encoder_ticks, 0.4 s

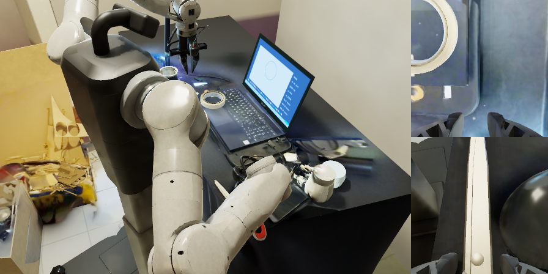R joints -155 -46 126 -133 -5 14 66, 154 -268 23, 12 44 -89, 97 -26 0, 32. L joints 143 49 -129 -95 -32 11 -65, 435 228 166, 0 0 -100, -92 39 0, 17. Camera -342 -614 853, 53 51 -68, 69 -72 0
284,1524,3484,537,1987,2210,2796,32,3673,2607,583,972,1685,2176,1314,17

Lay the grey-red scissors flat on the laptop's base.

292,1530,3468,543,1983,2213,2786,32,3672,2608,581,975,1685,2176,1315,18
